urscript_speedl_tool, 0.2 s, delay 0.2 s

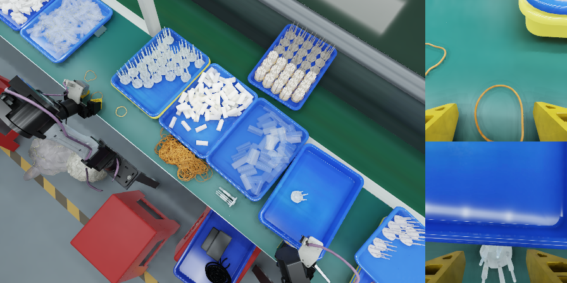R 258 873 -115, 27 86 43, 85 -1 -52, 49. L -469 931 438, 46 57 68, 83 -1 -56, 62. Camera 947, 0 96 26, 100 0 0

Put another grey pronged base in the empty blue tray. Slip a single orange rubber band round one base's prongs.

speedl(in_tool([-0.003, 0.003, 0.003, -0.01, -0.01, -0.01]), a=5) # right
rq_move(125) # right
speedl(in_tool([-0.001, -0.002, 0.000, 0.00, 0.00, 0.00]), a=5) # left
rq_move(88) # left
